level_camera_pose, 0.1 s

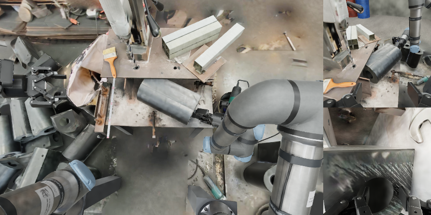R 120 834 233, -85 39 37, 34 92 -18, 56. L -371 527 253, 84 50 19, 22 0 -98, 82. Camera 893, -5 95 31, 100 5 0
R530708308415539537534592482056 L407632313584550519522500402082

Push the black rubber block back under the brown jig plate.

R528707310414537536534593485057
